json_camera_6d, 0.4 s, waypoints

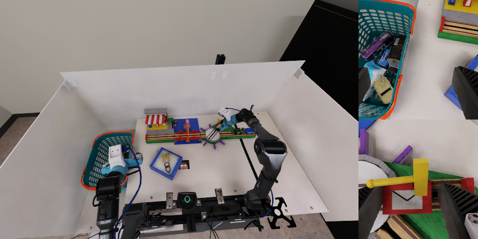R 288 41 975, -36 27 89, 68 -58 45, 59. L -260 191 669, -15 -10 98, 97 -19 13, 89. Camera 866, -1 -62 -79
{"right": {"position": [0.288, 0.041, 0.975], "rotation": [-0.642, -0.767, -0.026, 0.678, -0.583, 0.448], "gripper": 0.059}, "left": {"position": [-0.260, 0.191, 0.669], "rotation": [-0.177, -0.975, -0.132, 0.972, -0.194, 0.132], "gripper": 0.089}}

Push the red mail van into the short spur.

{"right": {"position": [0.302, 0.032, 0.981], "rotation": [-0.647, -0.762, -0.024, 0.675, -0.587, 0.446], "gripper": 0.059}, "left": {"position": [-0.260, 0.191, 0.668], "rotation": [-0.177, -0.975, -0.132, 0.972, -0.195, 0.131], "gripper": 0.090}}
